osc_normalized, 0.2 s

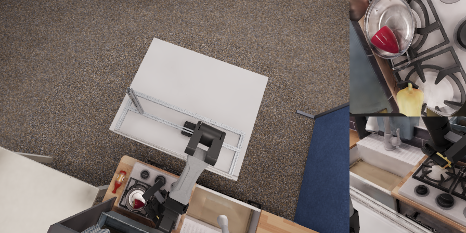R 406 -39 65, 33 -31 -89, -80 41 -44, 65. Camera 216 -60 1036, -24 -9 -97, -36 93 0

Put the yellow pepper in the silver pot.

[0.010, 0.000, -0.049, 0.000, 0.006, 0.002, -0.77]
